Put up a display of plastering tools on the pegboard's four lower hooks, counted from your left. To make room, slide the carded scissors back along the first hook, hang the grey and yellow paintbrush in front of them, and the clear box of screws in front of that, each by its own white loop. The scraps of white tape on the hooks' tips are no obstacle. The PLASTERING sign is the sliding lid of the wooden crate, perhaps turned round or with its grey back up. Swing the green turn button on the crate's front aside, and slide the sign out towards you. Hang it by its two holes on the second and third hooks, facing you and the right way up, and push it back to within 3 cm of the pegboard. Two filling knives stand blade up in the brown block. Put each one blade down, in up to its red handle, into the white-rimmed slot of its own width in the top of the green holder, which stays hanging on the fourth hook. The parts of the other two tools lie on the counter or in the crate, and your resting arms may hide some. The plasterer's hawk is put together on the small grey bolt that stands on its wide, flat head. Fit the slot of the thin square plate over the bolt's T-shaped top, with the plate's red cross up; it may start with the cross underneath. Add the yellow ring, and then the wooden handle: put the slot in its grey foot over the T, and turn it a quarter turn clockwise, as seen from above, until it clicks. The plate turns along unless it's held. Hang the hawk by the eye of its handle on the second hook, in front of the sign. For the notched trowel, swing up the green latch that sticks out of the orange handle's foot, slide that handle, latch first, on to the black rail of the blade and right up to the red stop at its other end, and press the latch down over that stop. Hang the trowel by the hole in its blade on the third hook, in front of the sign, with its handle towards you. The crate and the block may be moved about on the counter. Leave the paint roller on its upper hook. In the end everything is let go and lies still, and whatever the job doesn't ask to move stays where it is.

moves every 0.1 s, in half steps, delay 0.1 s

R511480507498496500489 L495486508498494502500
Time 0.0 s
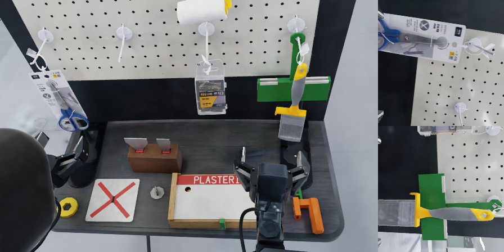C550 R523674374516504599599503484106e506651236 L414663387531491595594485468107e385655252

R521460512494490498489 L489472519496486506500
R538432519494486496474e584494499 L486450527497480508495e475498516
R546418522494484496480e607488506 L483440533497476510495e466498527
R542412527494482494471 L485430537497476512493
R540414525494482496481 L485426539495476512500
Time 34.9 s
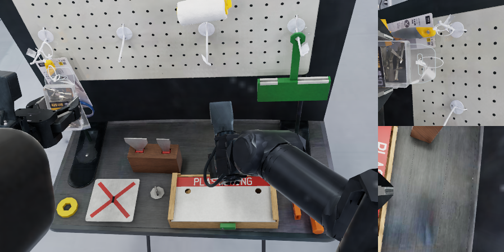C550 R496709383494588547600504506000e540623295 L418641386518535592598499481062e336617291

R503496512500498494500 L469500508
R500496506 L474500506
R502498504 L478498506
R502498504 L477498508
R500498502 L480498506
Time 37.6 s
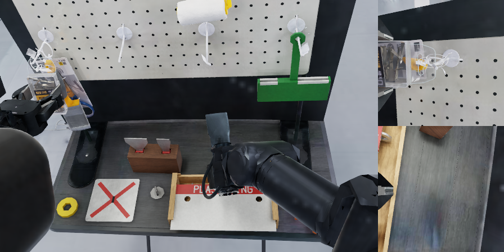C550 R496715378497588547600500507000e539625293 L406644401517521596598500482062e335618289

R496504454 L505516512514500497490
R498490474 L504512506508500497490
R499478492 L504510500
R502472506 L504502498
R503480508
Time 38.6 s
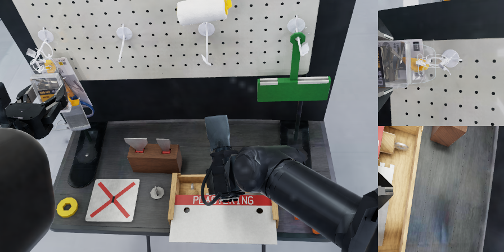C550 R496709372496589546600500508000e545624289 L406646403518513598598500482062e338622288

R500484506
R502490504e500506496
R500494502e498506494
hold
hold
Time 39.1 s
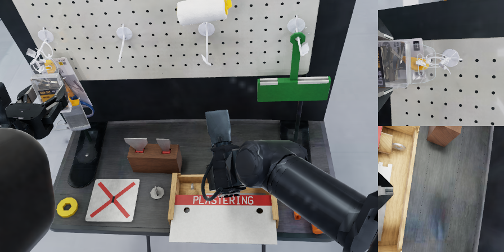C550 R497706373496588547600500507000e546624288 L406646403518513598598500482062e338622288

hold
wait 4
R503498488503502508514 L500500500500500500532
R504496474507506515506 L500500500500500500532
R511498455508510523507 L500500500500500500526
R508496443508512529500 L500500500500500500509
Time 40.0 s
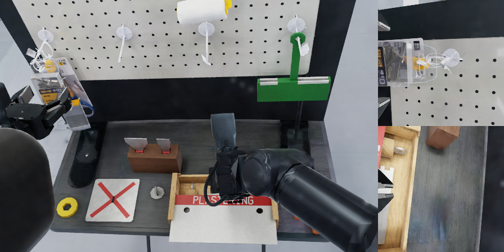C550 R496705370491586550600508505006e550625283 L407646403518513598598500482089e338622288

R511496437511514533508
R511496433511514535506
R512498429509514533509 L496496476
R512496429509514533506 L490492455
R511498435508512531509 L487494435
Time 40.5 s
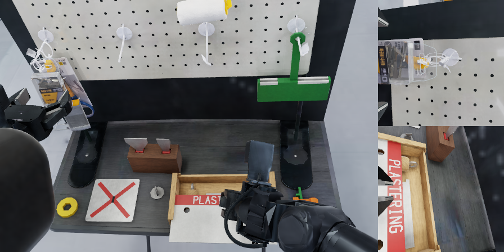C550 R498702358475576560594534496014e561624265 L407646401518513598598500482093e338622288

R511500439508510529507 L484498429
R508500451506508522500 L489502437
R508504453504510522507 L511526457490500503500
R507500455508512527506e504498448 L532548469482500503500
R509504459506510522500e501500456 L534542479486500501500
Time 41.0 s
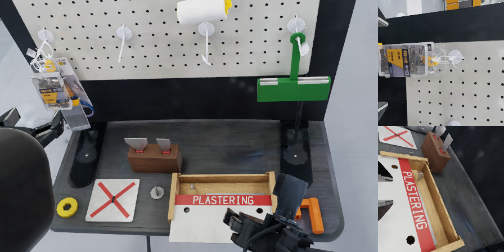C550 R499700345462560570580559492026e566621250 L406648386517517597598500483093e332618281

R507510463504508520500 L538538495488498501500
R506506473506510522500 L543548507484498503500
R510512471506510522500 L551552510484500501500
R506514475506510524500 L551550510486498501494e548544518
R506518479506510524500 L551554510484498501494e552544518
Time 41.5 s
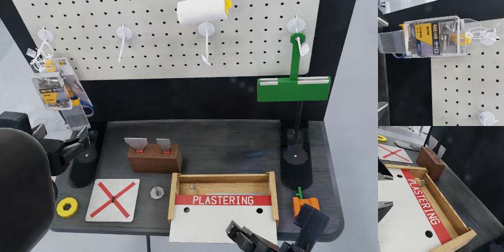C550 R500700338456547577566575491028e565622241 L416661385515530594599501484093e339625285

R507518481506510522500 L551552510482498499500
R507520485506512522500 L549552510484498501500
R505520488506512524500 L551550512484498501500
R505522488506510524500 L551554510484498501500
R507522487506512524500 L551550512484498501500
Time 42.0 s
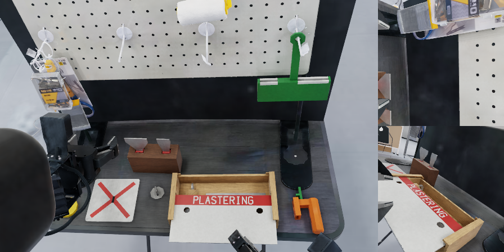C550 R501704335455532583547588491029e560627237 L428675387513544589599500485088e351634290

R507522489506512524500 L549550510484498501500
R503520490506510522500 L545540511486498501500
R506514494503506510500 L527522506492500501500
R504514494503506512500 L521516506496500500495
R506512494506508520500 L519522507494498500495
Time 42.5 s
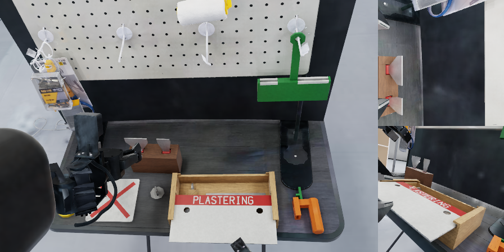C550 R501707332457520588530595493029e554633235 L437685388511554584599500487087e362638294

R503516492504508520500 L522524504492500501500
R506514494503508514500 L518516505
R506514494505508514500e471520492 L508506505
R503516492505508516500 L502502502
R505518492505508518500
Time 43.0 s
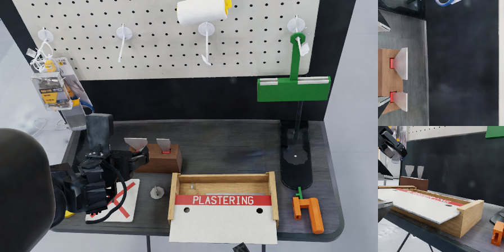C550 R502710331460509591515599497029e548637234 L441689389511557581599500487083e367639296

R506512496503506514500
R506512498503506512500
R506508500505508516500
R504510498503506512500
R502504502
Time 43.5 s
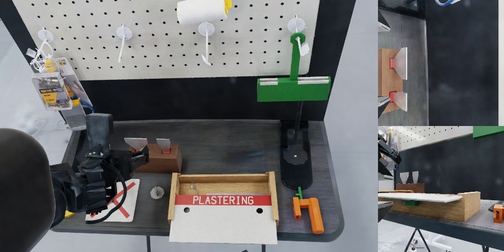C550 R502713329464501593502600499029e543641234 L441689389511557581599500487083e367639296

R504500504
R502498506
R502498506
R502498504
R502498504
R502498504
R504498504
R502498504
R502498502
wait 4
R496506520
R491514535
R488508529
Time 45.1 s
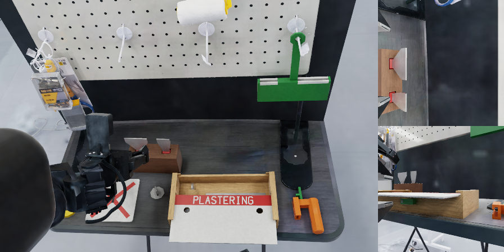C550 R502714331465500594500600500029e541642235 L441689389511557581599500487083e367639296

R490506525
R488506525
R486504529
R489502519
R491502515
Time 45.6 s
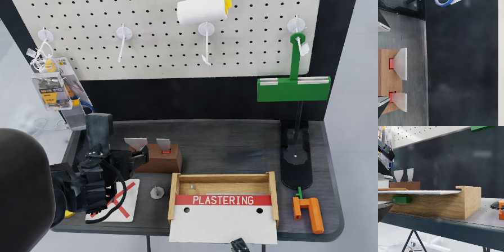C550 R500715337466500594500600500029e538644240 L441689389511557581599500487083e367639296

R491502513
R491500515
R491500515
R491502515
R491502513
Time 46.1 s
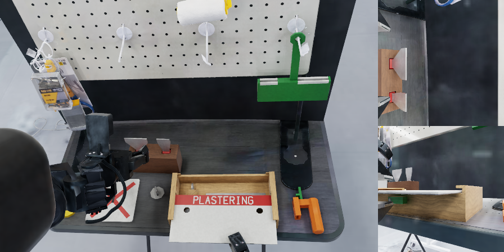C550 R499716341466500594500600500029e536645243 L441689389511557581599500487083e367639296

R495500508500500500471
R496500502500500500471
R496500500500498500482
hold
hold
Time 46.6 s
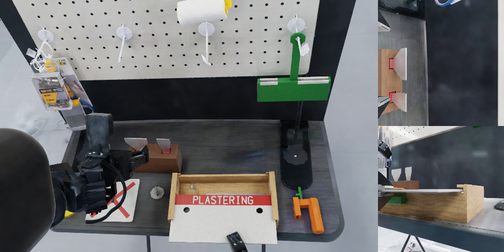C550 R498716342465500594500600500003e536645243 L441689389511557581599500487083e367639296

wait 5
R498500476 L503508510506498500500
R498500452 L503518518514498499500
R496504430 L505528516518500497500
R494504424 L505532512516502497500
R495500430 L504524504508500499500
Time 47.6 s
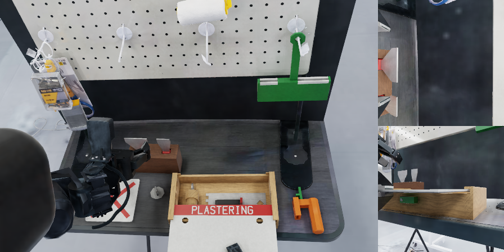C550 R498715333465500594500600501003e537644238 L441691394511547588599500487083e369641295

R495498436 L504512498
R496472448 L504502496
R497450458 L500502496
R499432484506502502498e522474454
R500428504512502501498e513482467
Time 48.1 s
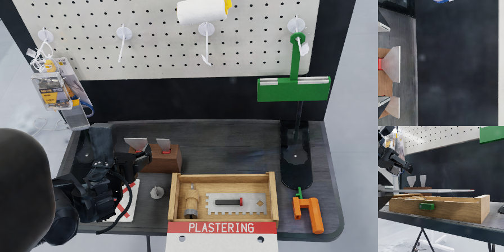C550 R496709321464499593500600501003e542639228 L441693394511545589599500487083e371642294

R503430514514504501498
R504434522516502501498
R502434530516502503498
R505432538518502501498
R504454526512502501498
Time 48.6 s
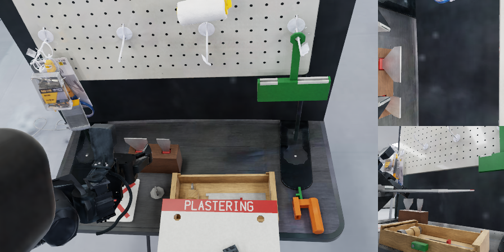C550 R496692326466487593499599513003e545637225 L441694393511545589599500487083e371642294

R504454526514502501498
R502442530516502501498
R503428540520504500498
R502454528514502501498e494506502
R498456528514502501498
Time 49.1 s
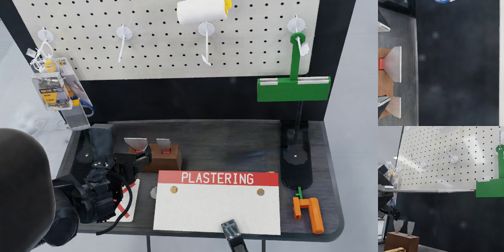C550 R497679333467475591499597526003e546637226 L441694393511545589599500487083e371642294

R497446536516502501498
R495434544520504502498
R498456530514502501498
R492458531514502501498
R489448539518502501498
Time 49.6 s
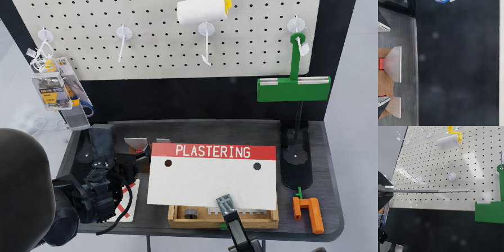C550 R495668341468464588499593538003e544639230 L441694393511545589599500487083e371642294

R486436549522502502498
R493458533514502503498
R491462533512502501498
R483456541516504501498
R478444552520504502498e463524541
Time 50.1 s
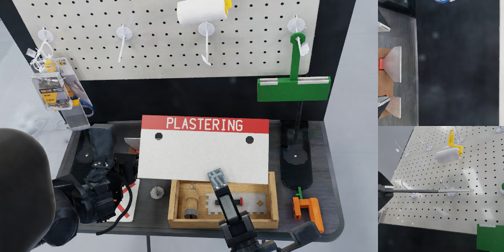C550 R492657350470452583499587550003e540642236 L441694393511545589599500487083e371642294

R485464533514502503498
R487466535514502501498
R479462544516502501498
R470450553520502502498
R481468534512502501498
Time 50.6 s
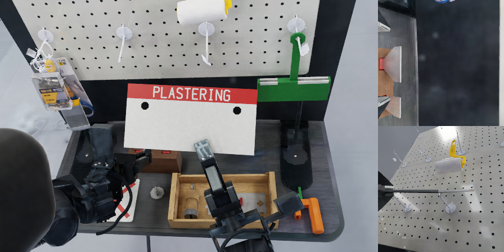C550 R487649358471442576499580560003e534646244 L441694393511545589599500487083e371642294

R483470533512502501498
R481470536514502501498
R479464536514500501498
R484472529510502501498
R489482519506502502498
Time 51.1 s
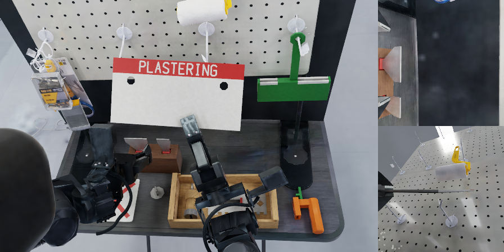C550 R482640368472433569500572570003e527648255 L441694393511545589599500487083e371642294

R489486515506500502498
R491488515506500500498
R491486515506500500498
R493486511
R493488511504500502498
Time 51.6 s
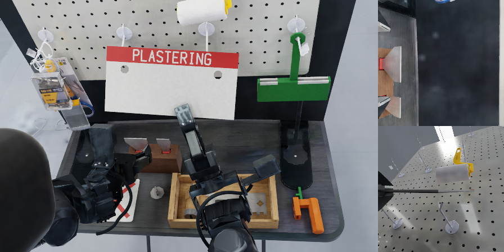C550 R480637372473430566500568573003e524648260 L441694393511545589599500487083e371642294

R493490511504502502498
R493490511506502502498
R494492506e506494520
R498496504e511494513
R496498500
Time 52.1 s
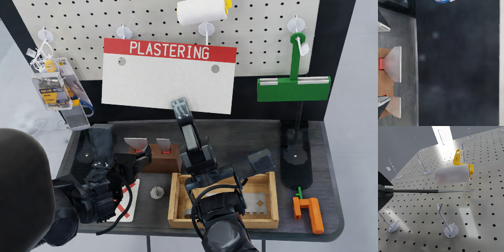C550 R478635374474427564500566575003e522648264 L441694393511545589599500487083e371642294

hold
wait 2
R500504506508500499498
R501510512514502499498
R498514522512502497498
R494514527508500495498
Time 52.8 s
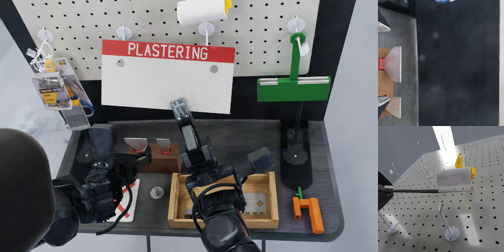C550 R478636375473424559501561579003e521647268 L441694393511545589599500487083e371642294

R494510525
R494506521500498496498
R495506516e506490524
R495508516e506488526
R492508521500498494498
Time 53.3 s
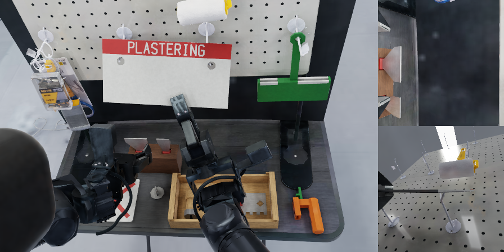C550 R477639380471423557501559580003e518645276 L441694393511545589599500487083e371642294

R490510527499498492498
R497504532500498494498
R499500532
R500496528500500496498
R500496524
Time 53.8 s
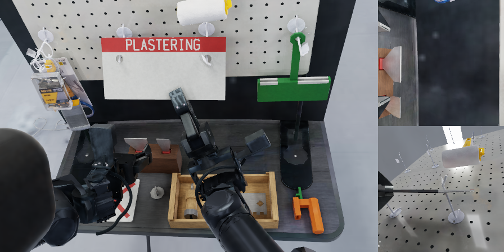C550 R476641387467425557503560580003e516642283 L441694393511545589599500487083e371642294

R502496520
R499498516
R501498514
R501500514500500498498e500486522
R503504514e498484524
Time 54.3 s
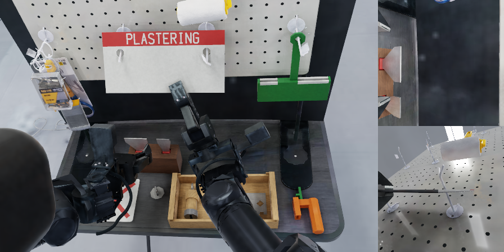C550 R476640391466426558504560580003e514640287 L441694393511545589599500487083e371642294

R497504510
R498502506
hold
hold
hold
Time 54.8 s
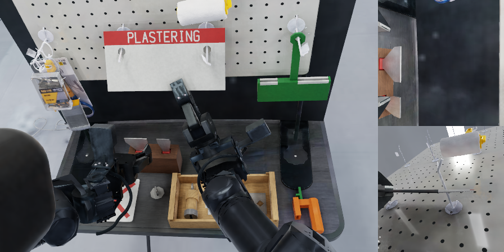C550 R477641392465426557505560580003e514638290 L441694393511545589599500487083e371642294

R500500500500500500540
R500500500500500500540
R500500500500500500540
R500500500500500500539
R500500500500500500527
R500500498500500500515
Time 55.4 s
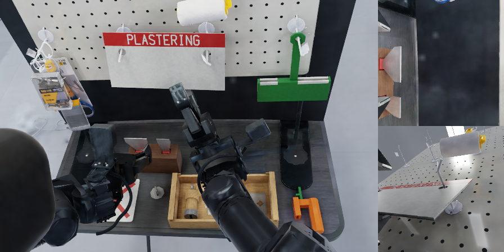C550 R477641392465426557505560580060e514638290 L441694393511545589599500487083e371642294

R507518487
R516536475
R522552468
R521552466
R518538473494508494500
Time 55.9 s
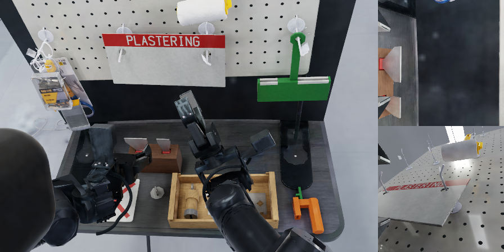C550 R479646388465425556504559581069e514639288 L441694393511545589599500487083e371642294

R512526479491512491500
R501504484491514485500e547510464
R491490493488518481500e550506468
R479478494488520477500
R479476494486522477500
